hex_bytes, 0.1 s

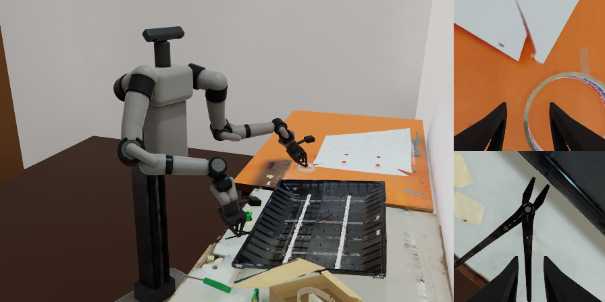R 35 817 1404, 21 97 10, 44 0 -90, 24. L 374 818 2061, 56 82 11, 21 0 -98, 39. Base. Camera 839, 0 34 94, 100 0 0

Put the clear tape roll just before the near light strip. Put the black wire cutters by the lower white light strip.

8047FF800800800800BE48087FE800800800800907800800800
